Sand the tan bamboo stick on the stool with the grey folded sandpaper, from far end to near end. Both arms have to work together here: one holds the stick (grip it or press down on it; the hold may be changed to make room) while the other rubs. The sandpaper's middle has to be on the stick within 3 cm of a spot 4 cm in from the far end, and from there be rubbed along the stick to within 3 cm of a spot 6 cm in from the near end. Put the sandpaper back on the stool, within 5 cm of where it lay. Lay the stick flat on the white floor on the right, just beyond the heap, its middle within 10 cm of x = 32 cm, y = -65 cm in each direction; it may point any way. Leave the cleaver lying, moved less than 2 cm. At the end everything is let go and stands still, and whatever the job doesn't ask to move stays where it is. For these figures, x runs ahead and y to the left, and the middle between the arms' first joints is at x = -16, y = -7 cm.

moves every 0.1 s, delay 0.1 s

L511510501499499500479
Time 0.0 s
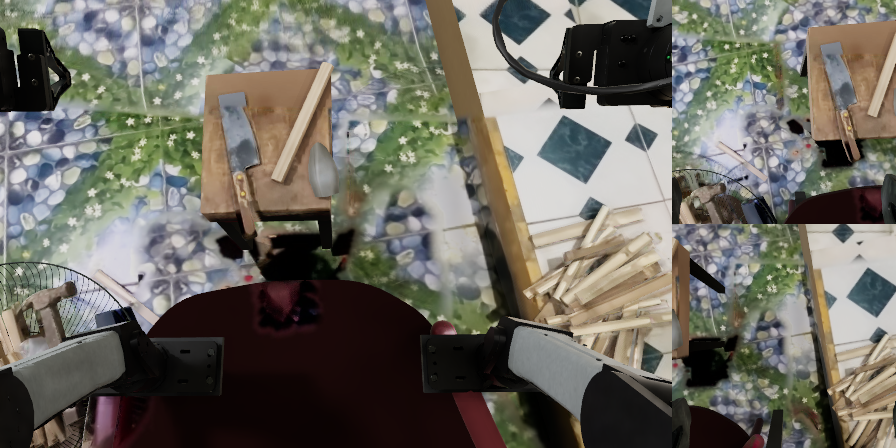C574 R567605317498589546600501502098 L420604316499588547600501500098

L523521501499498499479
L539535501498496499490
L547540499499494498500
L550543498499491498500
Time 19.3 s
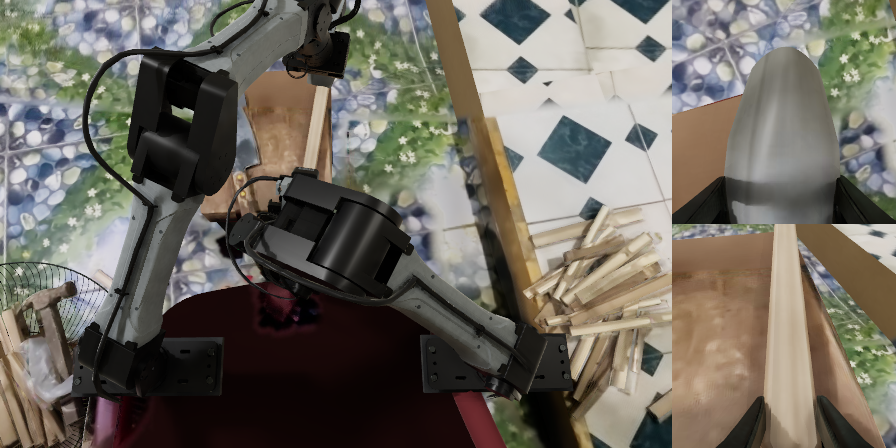C574 R487704328514537592599498486024 L494688376512595530597495477052

L496534503497509501500
L497538499495505502500
L497538496495503502500
L497534496496502501500
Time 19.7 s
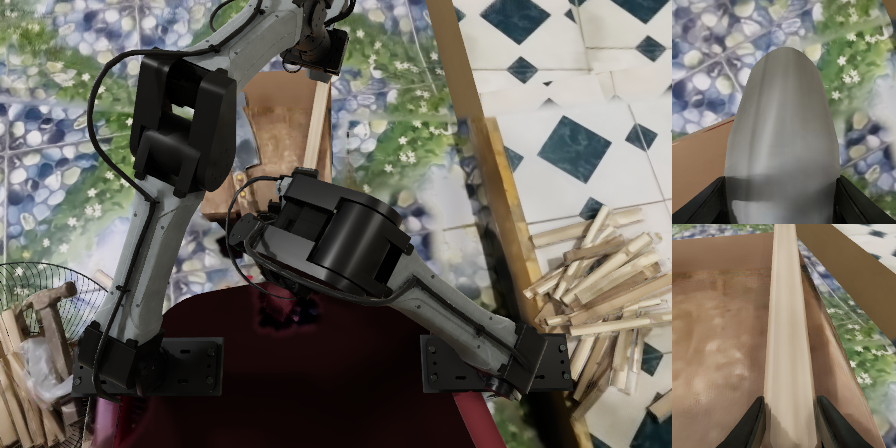C574 R487704328514537592599498486024 L494690379514594530595495470052

L497531496496502501500
L496532494496501501500
L495534493495501502500
L495535492495501502500
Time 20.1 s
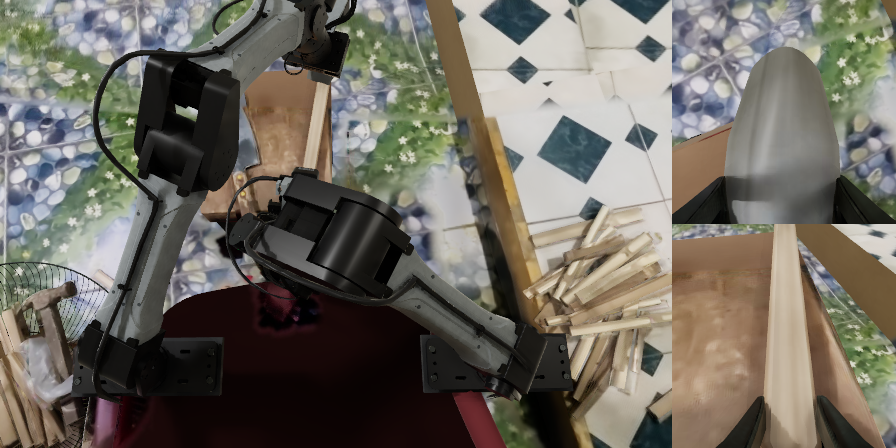C574 R487704328514536592599498486024 L494692379515594531595495469052

L494537491494501502500
L494537490494501502500
L494533490495501502500
L494530491495501502500
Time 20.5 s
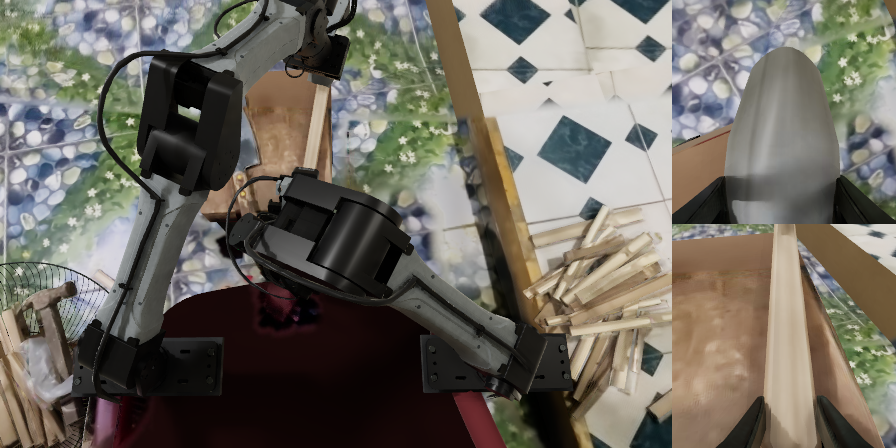C574 R487704328514536592599498486024 L494694380515594531595495469052

L494530489494501502500
L493530488493501502500
L493530488493501503500
L493530488494501503500
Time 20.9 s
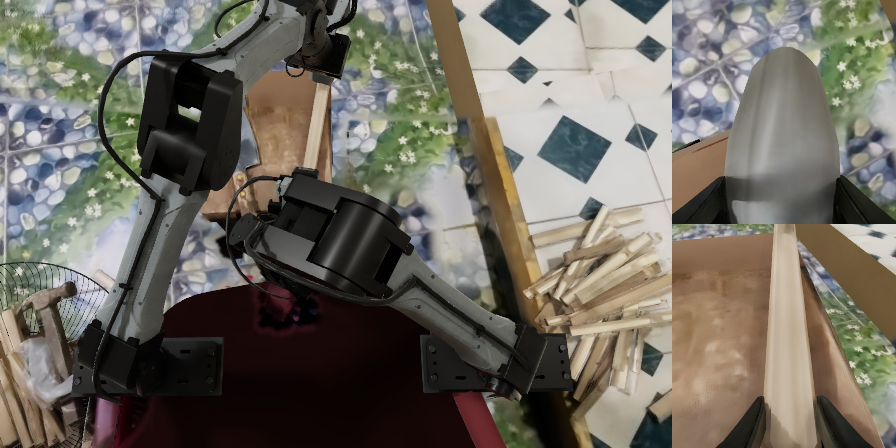C574 R487704328514536592599498486024 L495695380515594532595495469052

L494526489494501502500
L496516492496500501500
L497507496
L499505497
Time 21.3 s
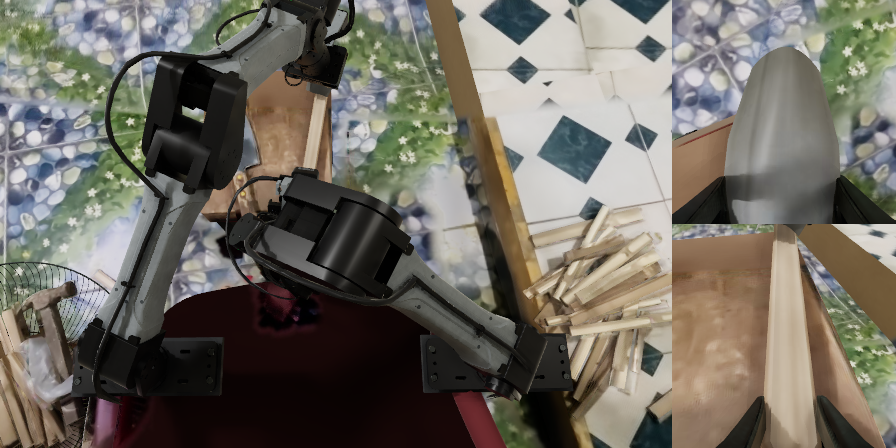C574 R487704328513537592599498486024 L493701378514595528595495468052

L499504497
L499504497
L499504497
L500503497
R501499501 L501502498
R501498501 L501501499
